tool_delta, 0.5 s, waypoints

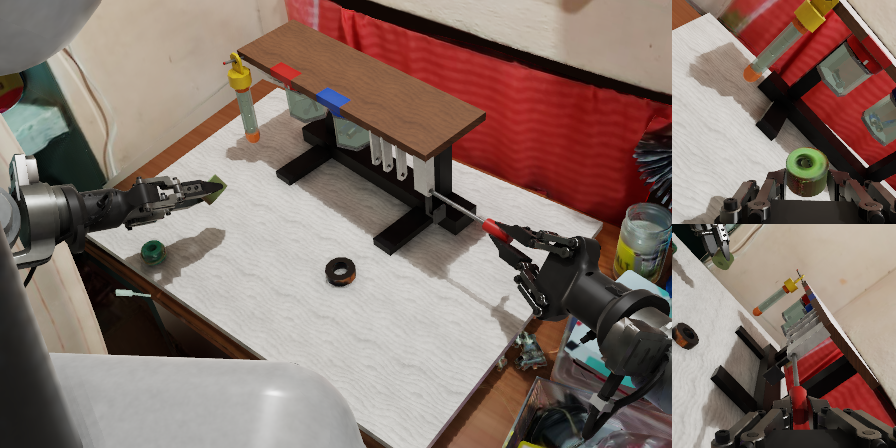R 111 577 552, -50 16 85, 45 -79 41, 15. L -239 617 704, 77 37 53, 60 -71 -37, 35. Camera 736, -8 70 71, 99 12 0

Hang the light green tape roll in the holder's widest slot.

R500500500500500500485 L437620581459487464492
